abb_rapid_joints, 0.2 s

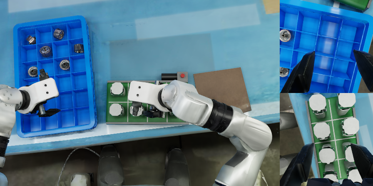R joints -92 -44 63 -8 63 72 34, 275 -4 136, 4 42 -91, 99 -15 -2, 60. L joints -60 91 -59 11 -38 17 -71, 277 259 128, 15 -39 -91, -93 -36 0, 60. Camera 159 -10 859, 19 4 -98, 2 -100 -3
T_ROB_R: MoveAbsJ [-91.7,-44.4,63.2,-7.8,62.5,71.7,34.1], vmax, fine, tool0;
T_ROB_R: g_MoveTo 59.5;
T_ROB_L: MoveAbsJ [-60.2,90.8,-59.0,11.0,-37.7,16.8,-71.5], vmax, fine, tool0;
T_ROB_L: g_MoveTo 59.7;

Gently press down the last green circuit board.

T_ROB_R: MoveAbsJ [-86.7,-63.2,65.2,-12.6,55.7,59.5,45.2], vmax, fine, tool0;
T_ROB_R: g_MoveTo 59.8;
T_ROB_L: g_MoveTo 60.5;
